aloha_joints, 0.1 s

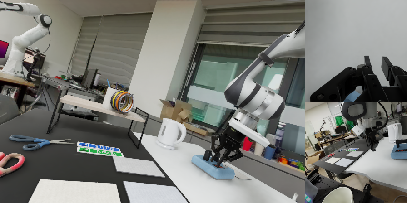R joints -59 15 33 -144 20 159 -4, 445 -174 108, 16 21 -96, 65 71 26, 25. Camera 50 397 264, 88 -47 0, -44 -84 30
[-1.034, 0.260, 0.578, -2.514, 0.356, 2.766, -0.070, 0.28]

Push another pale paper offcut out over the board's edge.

[-0.964, 0.231, 0.607, -2.569, 0.331, 2.829, -0.035, 0.28]
